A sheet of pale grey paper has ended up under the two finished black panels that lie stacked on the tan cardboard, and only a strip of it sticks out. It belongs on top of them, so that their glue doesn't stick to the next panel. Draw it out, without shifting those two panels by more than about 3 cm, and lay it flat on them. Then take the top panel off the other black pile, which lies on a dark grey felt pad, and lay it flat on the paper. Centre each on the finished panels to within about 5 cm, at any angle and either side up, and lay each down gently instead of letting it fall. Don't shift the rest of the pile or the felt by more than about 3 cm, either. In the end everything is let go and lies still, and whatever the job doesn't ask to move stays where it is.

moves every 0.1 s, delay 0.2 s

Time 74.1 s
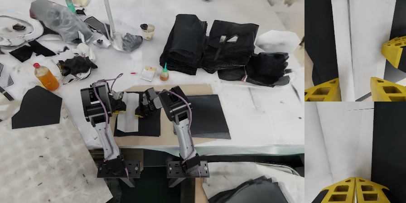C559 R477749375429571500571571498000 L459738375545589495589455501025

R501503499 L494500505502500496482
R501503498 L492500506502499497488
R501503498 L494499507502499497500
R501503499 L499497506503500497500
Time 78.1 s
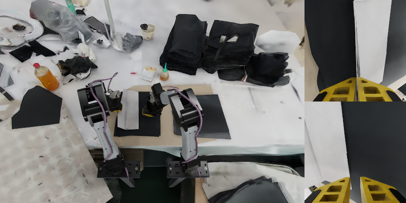C559 R495739372447585500585553500013 L457737377551586499586449500000

R549475514516499484506 L510473498500500496500
R543477514515499487500 L510472500501500496500
R544478516517500485507 L517467501502500494500
R545481516518501483507 L522463502502500491500
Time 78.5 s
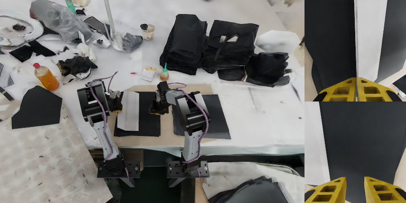C559 R509736372462592507593538505021 L459733375552585495585448502000

R550483516520503481510 L529463501502500489500
R552484519522504480507 L533464501502499488500
R551486523523504479510 L537471500502498488500
R548487526524504479506 L539476501502498487500
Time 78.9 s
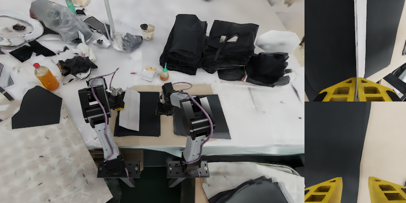C559 R520737371477596514597522507032 L464727376556582494582443501000

R542496528521503485500 L538486500501498488500
R537503528518502492500 L535493499501498489500
R526498529515501497500 L524496500501497492500
R515493527513500499500 L522500500501498494500
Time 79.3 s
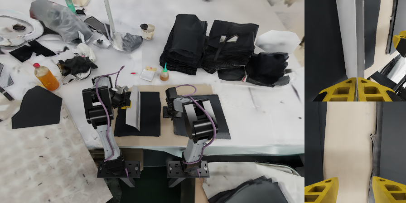C559 R534741371496597524600502507039 L475722376565576494576435500000

R507487525512500500500 L523503501501498495500
R505485522511500500500 L519502501502498496500
R505486519510501500500 L518503500502498497500
R505486518509501500500 L515502500
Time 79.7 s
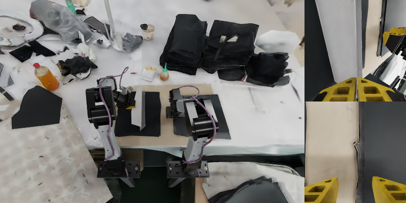C559 R537743373498596528600501507039 L483723376569572494572431501000

R504487515508501501500 L515501501
R504488512507501501500 L511500502
R502490509505501501500 L509499502
R500493505503500501500 L508498502
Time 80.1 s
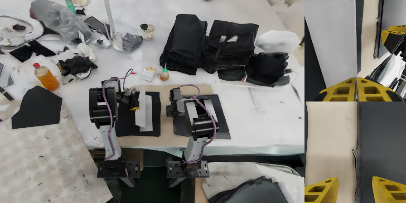C559 R537742376498595532600500507039 L486724375570571494571430502000

R499498501 L510498502
L511497502
L511496502503500500500
L509495502503500500500
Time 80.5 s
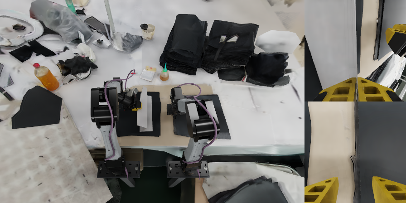C559 R538740378497593536600500506039 L489726375570571494571430503000

L506495502503499500500
L503495502504499500500
L502495502504499499500
L502495502504499499500
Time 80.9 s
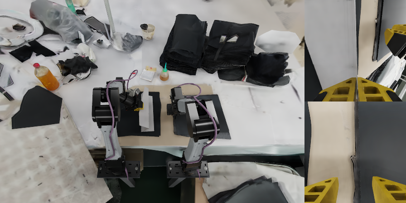C559 R538740378497593536600500506039 L491726375570571494572430503000

L502495502503500499500
L502495502
L501496502
L501497501
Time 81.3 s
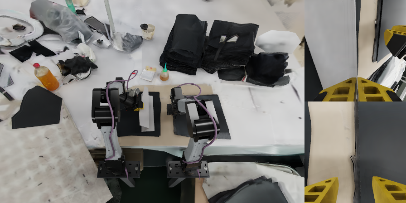C559 R538740378497593536600500506039 L491725376570572496572430502000

L501498500
L501498500
hold
hold
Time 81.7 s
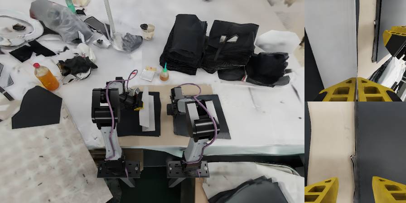C559 R538740378497594535600500506039 L491725376570572496572430502000

hold
hold
hold
hold
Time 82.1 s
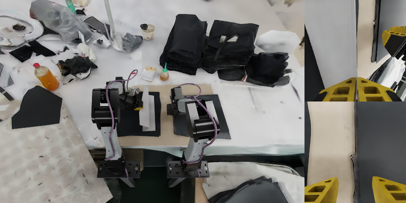C559 R538740377497594535600500506039 L491725376570571496571430502000

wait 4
L489494501
L479487501501500500500
L467486502
L458487502
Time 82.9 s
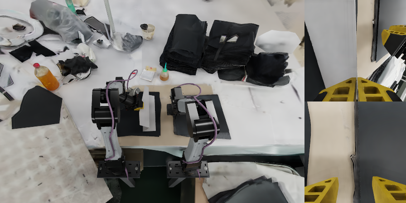C559 R538740377497594535600500506039 L490724375570571496571429500000

L456498500
L457511497
L470517494496502501500
L472529492495502501500
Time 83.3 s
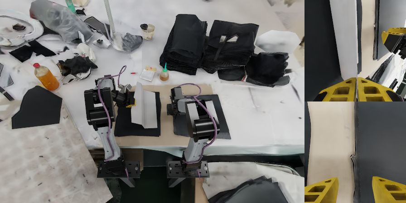C559 R538740377497594535600500506039 L478719378571570501570429499000

L473533492495503502500
L474531495495502502500
L476533496495502502500
L481531495496502502500
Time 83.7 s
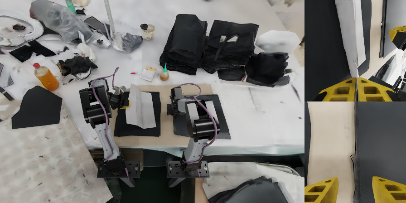C559 R538740377497594535600500506039 L469725377572569501569428499000

L484530494496502502500
L486527495496501503500
L487525496496501503500
L489524496496501503500
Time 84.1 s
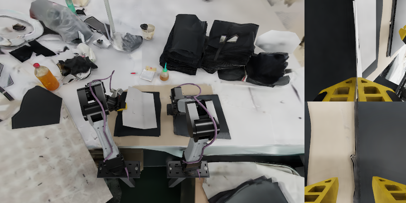C559 R538740377497594535600500506039 L466730377572569500569428498000

L490524496496501502500
L490524497496500502500
L490523497496500502500
L490523497496500502500
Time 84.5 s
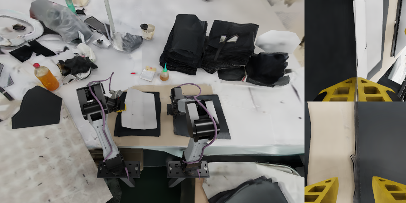C559 R538740377497594535600500506039 L465734377572569500569428498000

L491521496496500502500
L492518496496500503500
L493515496496500503500
L493514496496500502500
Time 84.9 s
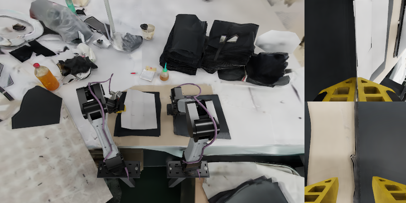C559 R538740377497594535600500506039 L464736377572569500569428498000

L494514495495500502500
L494514495495500502500
L494512495495500502500
L496507497497500501500
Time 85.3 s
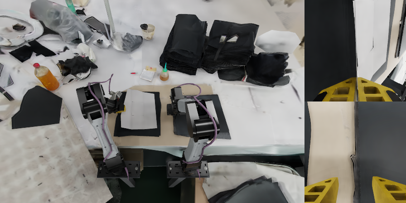C559 R538740377497594535600500506039 L463737377572570499570428498000

L498502499
hold
hold
hold
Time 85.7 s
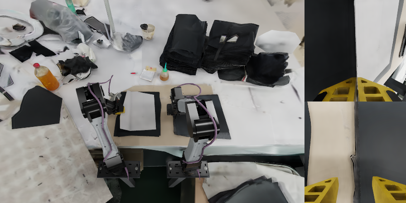C559 R538740378497594535600500506039 L462740376571571497571429500000

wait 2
L499505499499500500514
L498510499500500500514
L496515499500500500524
L495516500501500500514
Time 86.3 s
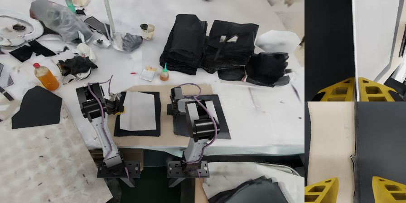C559 R538740378497594535600500506039 L462740376571571497571429500008

L485513502502500501508
L475508503
L465498505
L462489501
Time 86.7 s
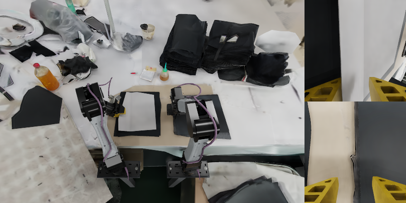C559 R538740378497594535600500506039 L458745376571570497570429501027

L462471497
L462456492498503499500
L460450484499502501506
L458451476500500502506
